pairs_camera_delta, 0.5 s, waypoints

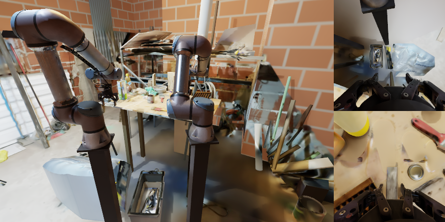R 191 -138 1594, 0 92 39, -57 -32 76, 57. L -442 -41 1229, 0 92 39, -100 -3 9, 87. Camera 1443, -1 -92 -39

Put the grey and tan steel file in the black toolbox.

R: position x=-3 y=+25 z=+9 rotation rx=+0.0 ry=-0.3 rz=-0.1 grip=+1 | L: position x=+0 y=+0 z=+0 rotation rx=+0.0 ry=+0.0 rz=+0.0 grip=-1
